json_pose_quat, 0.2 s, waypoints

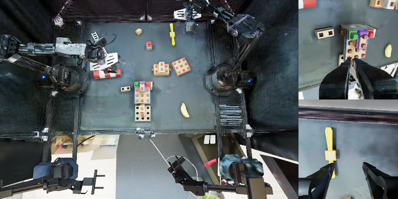R 336 -228 102, 3 3 -100, 6 -100 -3, 53. L -14 148 237, 0 -42 -91, 13 -90 41, 0. Camera -310 -5 1035, 19 -1 -98, -1 -100 1
{"right": {"position": [0.336, -0.228, 0.102], "rotation": [0.016, -0.999, -0.031, -0.018], "gripper": 0.053}, "left": {"position": [-0.014, 0.148, 0.237], "rotation": [0.213, 0.975, 0.061, -0.014], "gripper": 0.000}}

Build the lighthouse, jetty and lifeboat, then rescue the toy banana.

{"right": {"position": [0.332, -0.222, 0.087], "rotation": [0.009, -1.000, -0.026, -0.005], "gripper": 0.054}, "left": {"position": [-0.013, 0.146, 0.228], "rotation": [0.201, 0.978, 0.060, -0.009]}}
